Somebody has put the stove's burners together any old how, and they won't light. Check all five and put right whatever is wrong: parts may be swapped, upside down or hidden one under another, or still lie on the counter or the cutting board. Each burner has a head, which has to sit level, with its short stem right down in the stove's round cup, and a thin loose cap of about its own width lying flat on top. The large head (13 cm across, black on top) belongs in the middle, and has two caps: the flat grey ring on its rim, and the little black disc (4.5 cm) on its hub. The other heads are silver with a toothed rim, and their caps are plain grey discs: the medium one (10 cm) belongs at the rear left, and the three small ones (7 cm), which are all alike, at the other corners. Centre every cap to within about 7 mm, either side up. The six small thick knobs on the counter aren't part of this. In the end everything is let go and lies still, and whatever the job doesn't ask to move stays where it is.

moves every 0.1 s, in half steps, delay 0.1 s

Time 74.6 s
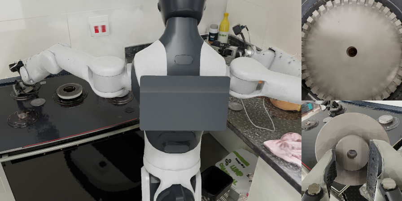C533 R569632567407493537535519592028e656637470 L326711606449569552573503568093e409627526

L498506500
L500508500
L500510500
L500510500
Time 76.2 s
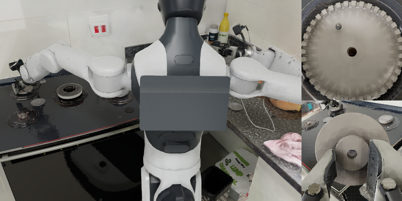C533 R569632567407493537535519592028e656637470 L327707606449569552574504567112e408623526

L500434502504498501508
L500478502
L501504496
L499502496
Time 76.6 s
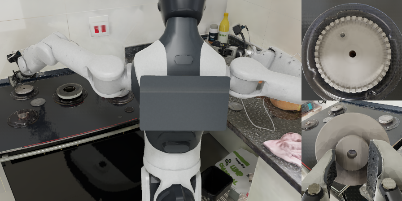C533 R569632567407493537535519592028e656637470 L327698607449568553573503568119e407616524

hold
hold
hold
hold
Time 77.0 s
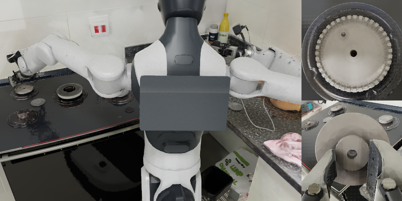C533 R569632567407493537535519592028e656637470 L326698606449568553573503568119e407615524

L505502505498504502500e502500502
L525502522497514506500e505496507
L557502546496526510500e512488512
L590504564496540513500e517478519
L623504576497552516500e523472522
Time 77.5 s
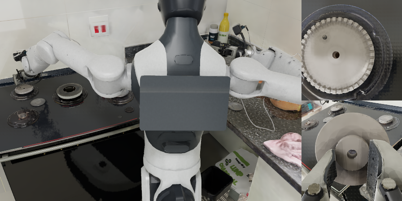C533 R569632567407493537535519592028e656637470 L336699614454566560584511553119e409613526

L653506577497562516500e527466523
L685508570497570516500e530462523
L712508554498576512500e534458524
L732510530497580506500e537456521
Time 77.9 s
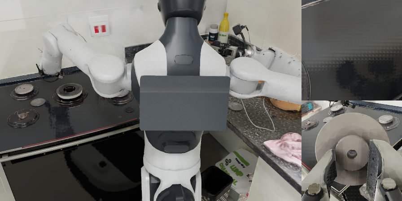C533 R569632567407493537535519592028e656637470 L373700629481562576597522506119e415606530

L740510498496580501500e539454519
L738510463495578495500e542454515
L726506433493576491500e541454511
L703502407490568486500e539456509
